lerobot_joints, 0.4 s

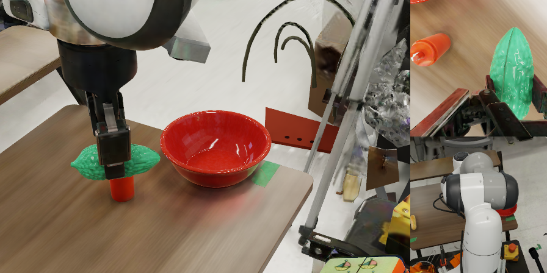R joints -16 24 13 -122 -18 148 -36, 585 -36 143, 4 -7 -100, -73 68 -8, 38. Camera 200 389 556, 43 -70 -56, -85 -52 0
{"j1.pos": -16.1, "j2.pos": 24.4, "j3.pos": 13.2, "j4.pos": -122.0, "j5.pos": -17.8, "j6.pos": 147.9, "j7.pos": -36.5, "grip.pos": 44}

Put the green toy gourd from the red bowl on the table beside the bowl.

{"j1.pos": -14.8, "j2.pos": 34.7, "j3.pos": 14.8, "j4.pos": -112.4, "j5.pos": -14.6, "j6.pos": 145.6, "j7.pos": -36.4, "grip.pos": 0}
